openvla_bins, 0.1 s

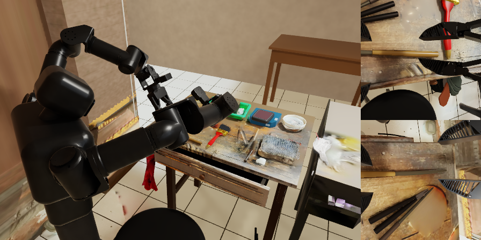R 48 30 1245, -53 40 75, 61 -43 66, 32. L -56 -21 1269, 47 87 15, -59 43 -69, 50. Camera 765, 0 -85 -53

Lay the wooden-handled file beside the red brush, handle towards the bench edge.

128 129 127 126 127 127 86 128 128 128 128 128 128 137
